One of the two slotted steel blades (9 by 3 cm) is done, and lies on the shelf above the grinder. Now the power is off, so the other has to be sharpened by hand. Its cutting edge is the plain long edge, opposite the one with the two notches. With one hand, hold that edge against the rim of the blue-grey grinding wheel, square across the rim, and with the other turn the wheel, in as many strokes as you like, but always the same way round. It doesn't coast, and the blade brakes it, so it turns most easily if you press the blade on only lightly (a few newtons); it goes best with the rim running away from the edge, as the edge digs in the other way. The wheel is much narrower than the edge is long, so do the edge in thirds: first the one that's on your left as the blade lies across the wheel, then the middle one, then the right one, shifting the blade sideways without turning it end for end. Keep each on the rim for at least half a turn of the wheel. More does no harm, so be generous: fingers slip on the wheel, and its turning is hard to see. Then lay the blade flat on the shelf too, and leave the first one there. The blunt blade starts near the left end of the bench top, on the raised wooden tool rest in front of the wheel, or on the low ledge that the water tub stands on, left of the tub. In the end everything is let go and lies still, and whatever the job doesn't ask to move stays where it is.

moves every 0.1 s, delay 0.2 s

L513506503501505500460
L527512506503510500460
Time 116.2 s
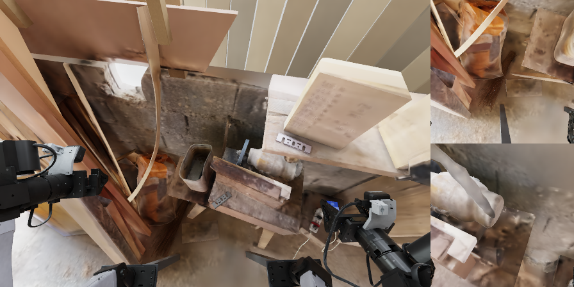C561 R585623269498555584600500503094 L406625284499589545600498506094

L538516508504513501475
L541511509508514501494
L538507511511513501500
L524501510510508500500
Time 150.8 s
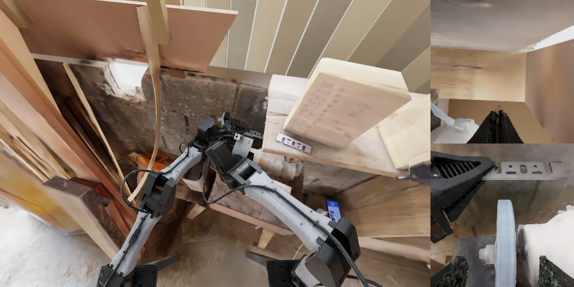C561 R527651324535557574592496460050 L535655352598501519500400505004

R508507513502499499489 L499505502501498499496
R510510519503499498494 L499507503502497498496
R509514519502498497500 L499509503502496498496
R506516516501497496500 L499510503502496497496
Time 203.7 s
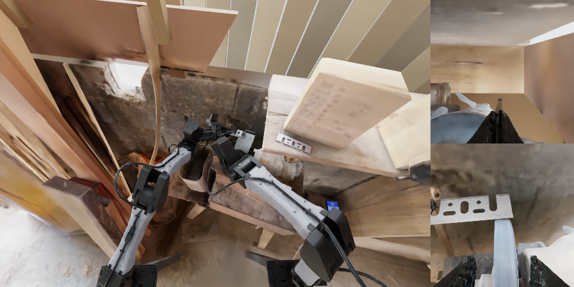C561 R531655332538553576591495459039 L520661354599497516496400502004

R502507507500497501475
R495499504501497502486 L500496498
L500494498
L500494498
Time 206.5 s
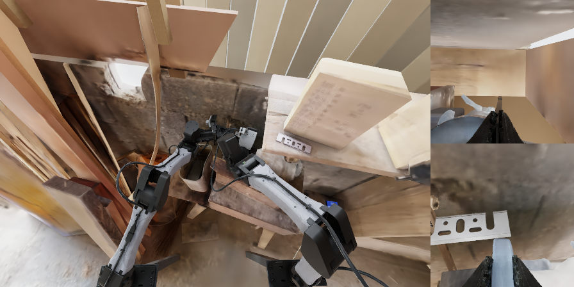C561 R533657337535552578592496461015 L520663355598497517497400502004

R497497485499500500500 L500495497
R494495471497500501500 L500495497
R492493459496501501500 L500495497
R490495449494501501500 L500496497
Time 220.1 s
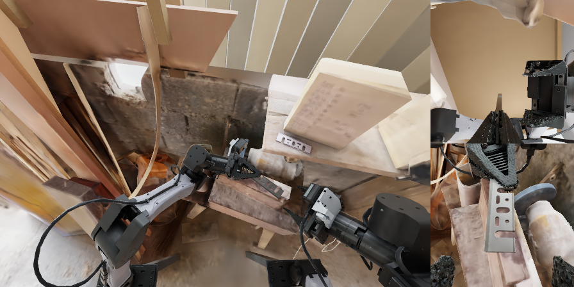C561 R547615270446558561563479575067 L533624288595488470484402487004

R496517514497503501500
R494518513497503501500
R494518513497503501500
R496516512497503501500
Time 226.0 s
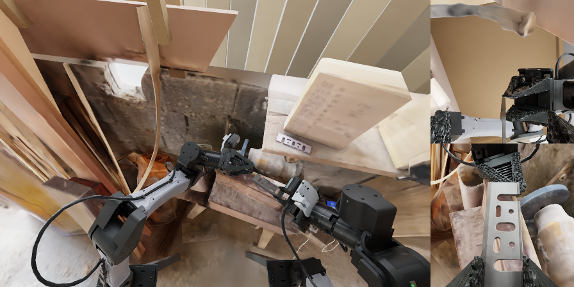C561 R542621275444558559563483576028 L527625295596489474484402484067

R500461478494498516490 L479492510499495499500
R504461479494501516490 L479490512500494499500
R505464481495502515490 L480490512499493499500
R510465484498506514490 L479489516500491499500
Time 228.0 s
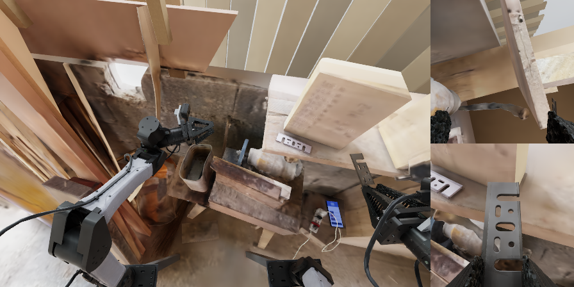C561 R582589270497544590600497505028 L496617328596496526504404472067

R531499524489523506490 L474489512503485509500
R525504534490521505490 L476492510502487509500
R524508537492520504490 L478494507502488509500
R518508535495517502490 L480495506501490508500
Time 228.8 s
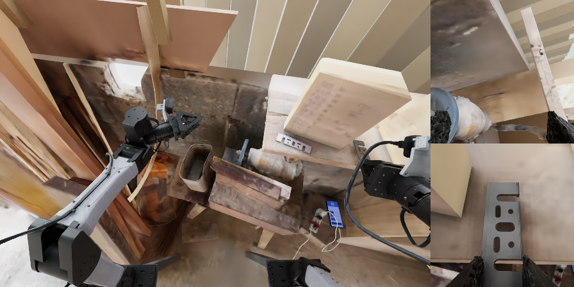C561 R592595286516563576598502478028 L484617335589510545524407472067

R507499514505503498490 L493490498502497501500
R506505513505502498490 L495489498502497500500
R505504511506502498490 L495488498502497500500
R504497508507501497490 L495487498502497500500
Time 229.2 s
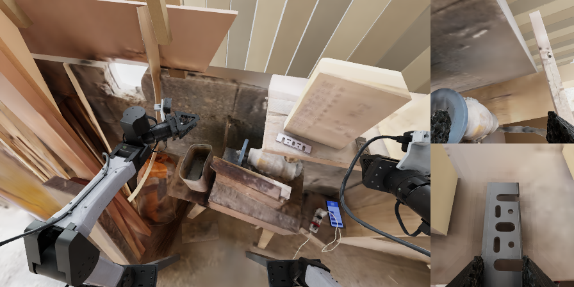C561 R594597289519563575597501475028 L482618335588513547528408473067

R503498505505501498490 L496489498502498500500
R503500506504501498490 L497492499
R503503506504501498490 L499497500
R503504505503501499490
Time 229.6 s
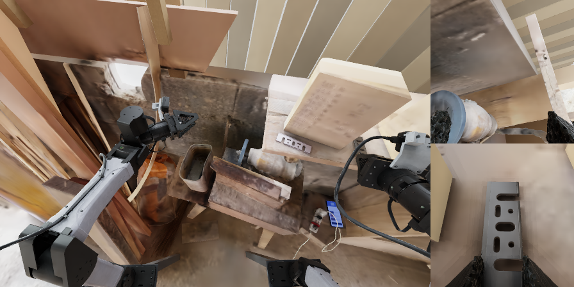C561 R595599291519561577597501475028 L481615335587512549529408472067

R502506504
R502508504
R502508503
R502507502
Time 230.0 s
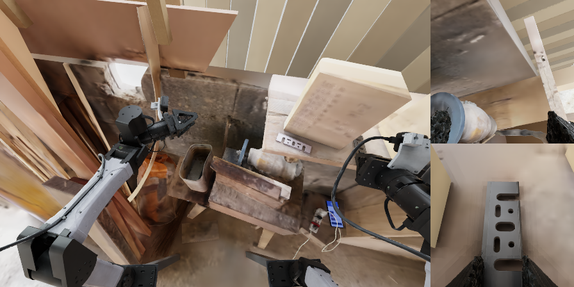C561 R595600292520558579597501475028 L481614335586512549529409471067

R501506501
R501506501
R501506501
R501506501
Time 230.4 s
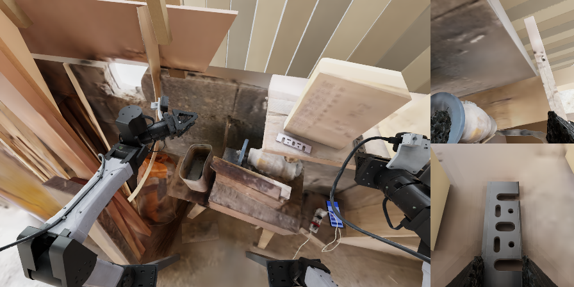C561 R595600293520557579597501475028 L481614335586512549529409472067

R501506501
R501506500
R501506499
R500505498
R500505498
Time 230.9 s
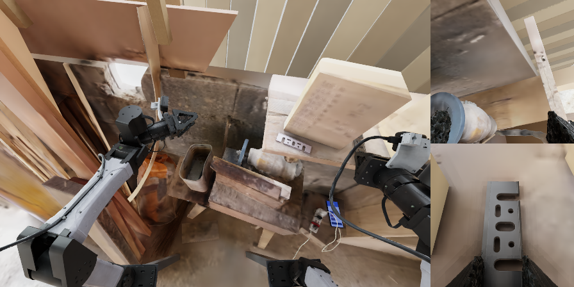C561 R595600293520557580597501474028 L481614335586512549529409472067

R500505498
R500505498
R500505498
R500505498
R500505498
R500505498
R500505498
R500505498
R500504498
R500504499
R500503499
R500503499
R500503499
R500503499
R500503499499500500518
R500503499499500500518
R500502499499500500516
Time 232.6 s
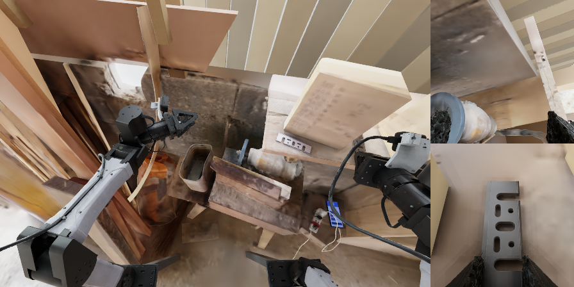C561 R595600293521557580597501474029 L481614335586512549529409472067

R497502501
R497502501
R497502501
R494493493
R491483485
R487478472
R484473464
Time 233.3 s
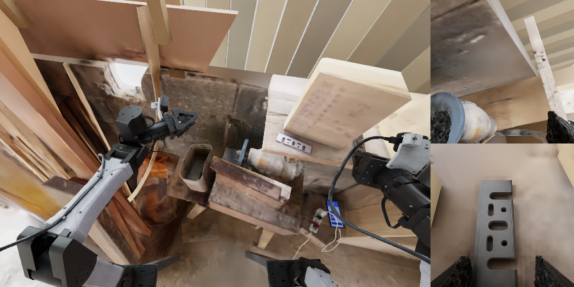C561 R596601292523558578596501472045 L481614335586512549529409472067

R485470466504498499500
R485468465507498498500
R487464468511498497500
R489463472514499497500
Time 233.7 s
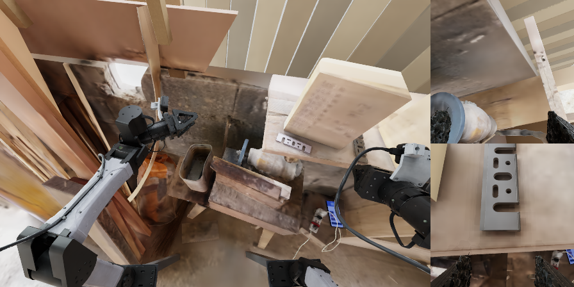C561 R592601282520567571596501473045 L481614335586512549529409472067

R490463478515499497500
R492464484515499497500
R494465489515499497500
R496466492515500496500
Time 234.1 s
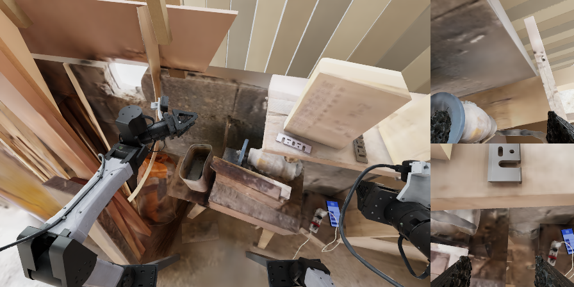C561 R589600272519569570596500473045 L481614335586512549529409472067

R496466494515499496500
R496465494516499497500
R497465494517500497500
R497465494517500497500
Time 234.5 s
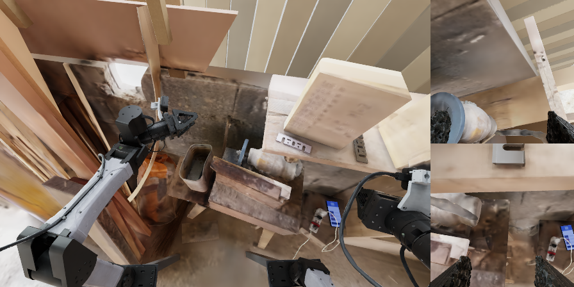C561 R587600269519570569597499474045 L481614335586512549529409471067

R497465496517500497500
R499466500516500497500
R499466502516500497500
R500465503517500497500
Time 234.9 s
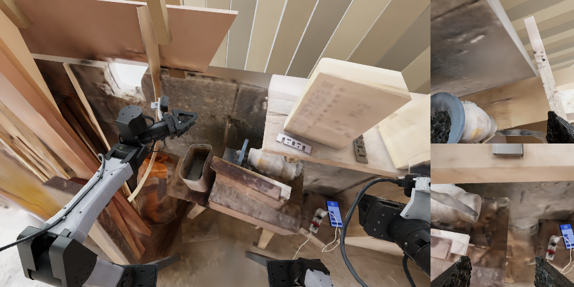C561 R587600266520569570596499474045 L481614335586512549529409471067

R500466504517499497500
R500466505517499497500
R500469507515499498500
R500474508513499498500
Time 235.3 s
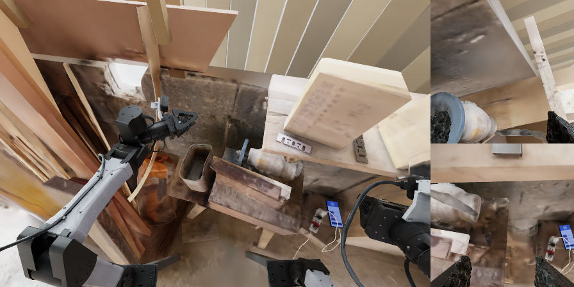C561 R586598265520568570596499473045 L481614335586512549529409471067

R500480509511499498500
R500486509508499499500
R500491509505499499500
R500495508503499500500
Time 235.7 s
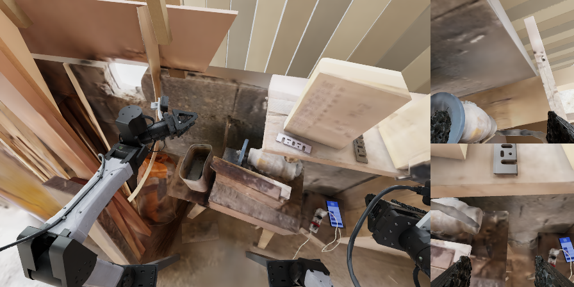C561 R586593264521561577596500473045 L481614335586512549529409471067

R500498505
R500501503
R500502502
R500503502
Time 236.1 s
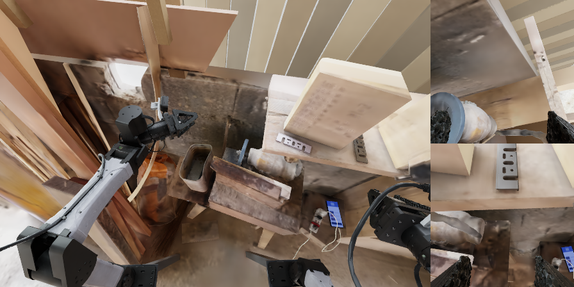C561 R586590266521557580596501474045 L481614335586512549529409471067

R500503501
R500503501
R501503501
R501503501
R500503500
R500502500
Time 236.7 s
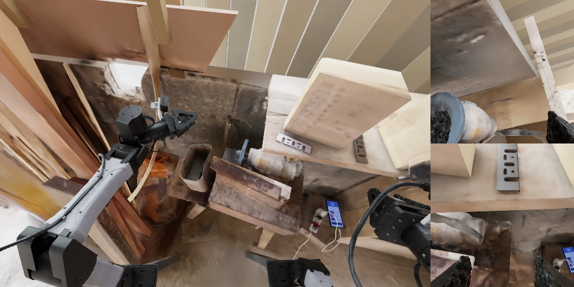C561 R586590266521557580597502474045 L481614335586512549529409471067

R500502499
R501502499
R500502499
R500502499
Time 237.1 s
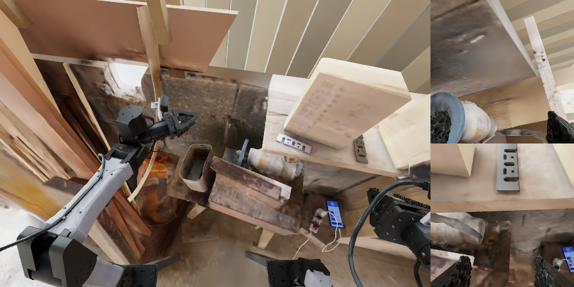C561 R586590266521557579597501474045 L481614335586512549529409471067

R500502499
R500502499
hold
hold
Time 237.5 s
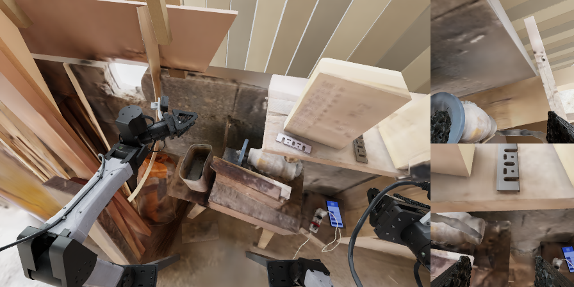C561 R586591266521557579597501474045 L481614335586512549529409471067

hold
hold
hold
hold
